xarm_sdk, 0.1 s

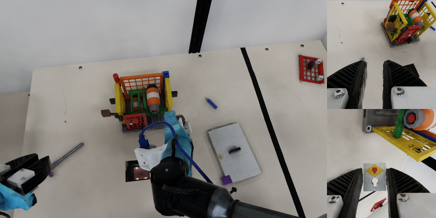R 313 -98 115, 64 -26 -72, 77 19 61, 31. L 251 230 200, 64 -44 -63, -36 -90 27, 19. Camera 119 -21 686, 41 -5 -91, -13 -99 0
right.set_servo_cartesian([313.0, -98.1, 115.2, 139.6, 18.6, 88.7])
right.set_gripper_position(274)
left.set_servo_cartesian([251.3, 229.6, 199.5, 156.8, -47.1, -4.3])
left.set_gripper_position(167)

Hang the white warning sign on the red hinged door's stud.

right.set_servo_cartesian([296.9, -67.6, 128.7, 140.0, 26.2, 99.4])
right.set_gripper_position(0)
left.set_gripper_position(178)
